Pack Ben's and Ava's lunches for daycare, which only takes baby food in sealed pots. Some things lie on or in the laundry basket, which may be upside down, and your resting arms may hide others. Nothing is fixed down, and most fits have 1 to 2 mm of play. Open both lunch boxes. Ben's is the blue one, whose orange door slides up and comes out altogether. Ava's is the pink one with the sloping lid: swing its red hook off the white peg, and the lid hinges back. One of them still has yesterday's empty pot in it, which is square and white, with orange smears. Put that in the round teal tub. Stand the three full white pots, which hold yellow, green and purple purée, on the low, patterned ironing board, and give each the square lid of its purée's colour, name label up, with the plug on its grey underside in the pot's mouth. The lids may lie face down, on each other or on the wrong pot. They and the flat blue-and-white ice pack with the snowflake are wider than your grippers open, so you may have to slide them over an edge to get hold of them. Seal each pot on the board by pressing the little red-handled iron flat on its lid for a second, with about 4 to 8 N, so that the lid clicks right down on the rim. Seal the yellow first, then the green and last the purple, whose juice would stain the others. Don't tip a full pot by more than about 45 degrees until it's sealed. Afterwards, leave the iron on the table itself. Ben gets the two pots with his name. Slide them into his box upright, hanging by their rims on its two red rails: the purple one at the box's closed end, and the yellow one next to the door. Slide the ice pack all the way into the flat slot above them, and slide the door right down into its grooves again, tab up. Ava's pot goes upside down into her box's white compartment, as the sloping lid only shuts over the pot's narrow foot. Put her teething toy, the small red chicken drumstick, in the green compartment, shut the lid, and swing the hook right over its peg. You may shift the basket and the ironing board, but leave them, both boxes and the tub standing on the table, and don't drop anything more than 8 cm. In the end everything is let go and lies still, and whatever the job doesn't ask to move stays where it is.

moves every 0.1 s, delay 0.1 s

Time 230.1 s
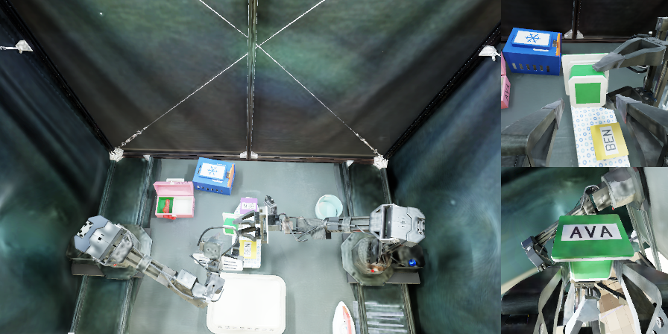C565 R492758317400508501507590457043 L488756312523541588597483483055

L499502513
L499502512
L499502512
L499503513
L498502511
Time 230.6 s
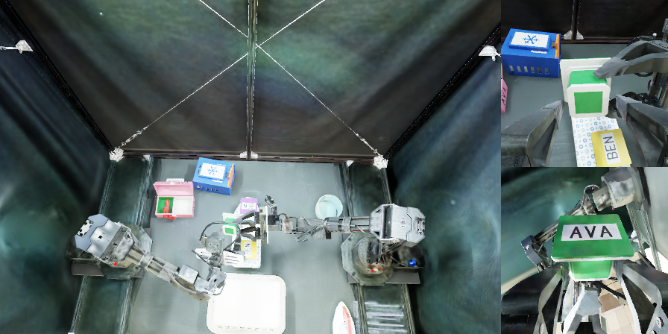C565 R492758317400508501507590457043 L489757315523541588597483483055

L498501508
L497500506
L499501503500500501490
L500502501500500501490
L500501501500500500494
